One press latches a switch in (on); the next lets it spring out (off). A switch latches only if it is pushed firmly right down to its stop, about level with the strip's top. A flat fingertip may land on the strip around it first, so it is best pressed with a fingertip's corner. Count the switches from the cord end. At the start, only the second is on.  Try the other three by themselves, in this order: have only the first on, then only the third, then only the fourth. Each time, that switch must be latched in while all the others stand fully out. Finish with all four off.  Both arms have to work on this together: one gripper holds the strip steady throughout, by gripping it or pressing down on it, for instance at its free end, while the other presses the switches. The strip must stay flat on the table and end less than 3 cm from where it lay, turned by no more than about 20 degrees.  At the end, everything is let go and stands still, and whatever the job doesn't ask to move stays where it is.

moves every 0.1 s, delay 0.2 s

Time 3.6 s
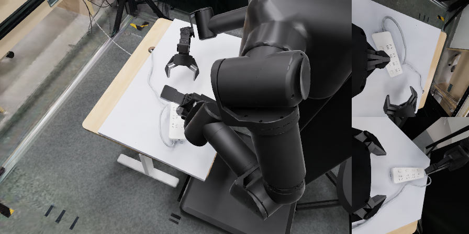C559 R503729430490570429401499513107e582651458 L502720390468585542535470589000e556653295

R501504494501496499500 L508503502e490501494
R501503494501495499500 L506503501500501499500
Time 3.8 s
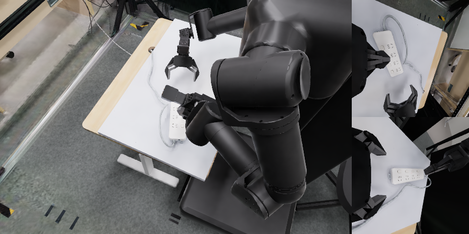C559 R504730429492570429401499511107e580651458 L503720391468585542534469589000e556653294

R501502496500497500500 L505502501
hold
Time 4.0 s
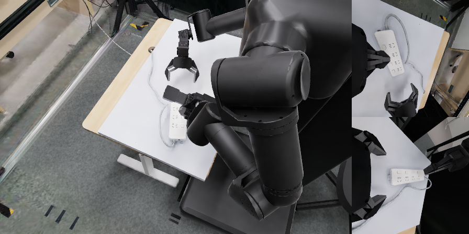C559 R504731427495570429400500508107e579651458 L505721391469586542534469589000e554653293

hold
hold
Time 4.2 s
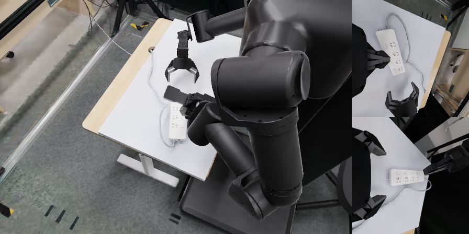C559 R504731427496570429400500506107e578651458 L505721391470586542534469589000e554653293

hold
R498508491500499500493 L499506502
R495515483500499500493 L498511503
R495517480500499500495 L496511504
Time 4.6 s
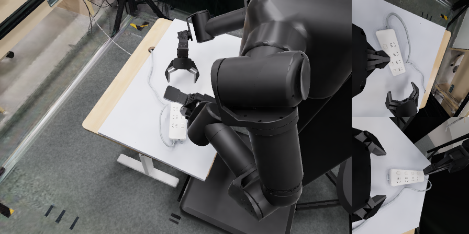C559 R504732426496571429400500506106e578651457 L506721391470586542534469589000e554653293

R495515484 L496509504
R497511488 L497507504e488503500
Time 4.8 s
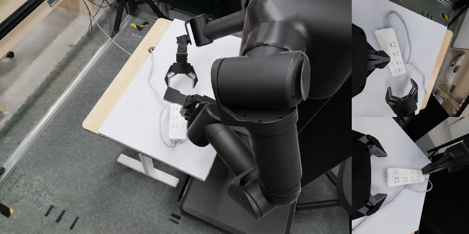C559 R503735422496571429400500505101e575652455 L505724392470586542534469589000e554653294

R498509490500499500494 L497507504e487503499
R499508492500499500494 L497508502
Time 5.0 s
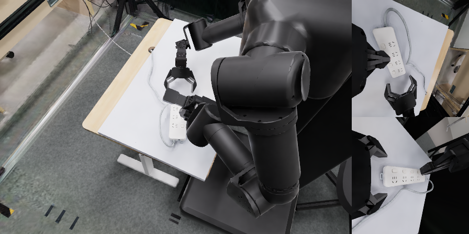C559 R502739419496571429400500505100e572653453 L505726393470586542533468589000e552654295

R499507493 L498507503
R499504496 L498504502
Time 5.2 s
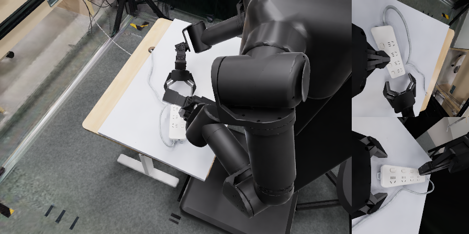C559 R502740417497571429400500504097e571653452 L504727393470586542534468589000e550654295

R500503497500500500490 L497503503
R499503497500500500490 L497505503e490502501
